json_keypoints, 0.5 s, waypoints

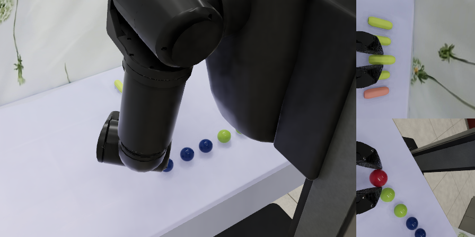R 171 -136 41, -55 44 -71, 62 79 0, 34. L 475 15 38, 69 -1 -73, 1 -100 2, 17. Camera -402 466 823, 60 -38 -70, -53 -85 0
{"right": {"points": [236.8, -188.0, 126.3, 154.2, -157.1, 40.5, 187.6, -114.5, 40.7]}, "left": {"points": [393.1, 15.9, 125.2, 475.5, -3.9, 38.2, 475.3, 33.5, 37.5]}}

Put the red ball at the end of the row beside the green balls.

{"right": {"points": [234.9, -189.4, 105.0, 145.0, -166.8, 20.0, 191.2, -107.8, 19.9]}, "left": {"points": [392.4, 16.0, 103.8, 474.4, -11.3, 16.4, 474.5, 41.1, 16.0]}}
